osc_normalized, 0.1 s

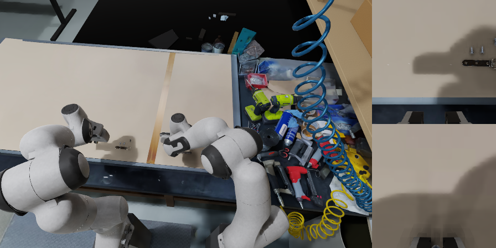R 470 41 13, -1 1 -100, 2 -100 -1, 10. L 371 483 153, 0 0 -100, -1 -100 0, 19. Camera -127 -40 1154, 55 3 -83, 9 -100 2

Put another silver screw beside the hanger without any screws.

[0.000, 0.000, 0.000, 0.000, 0.000, 0.000, 0.50, 0.000, 0.000, 0.000, 0.000, 0.000, 0.000, 0.51]
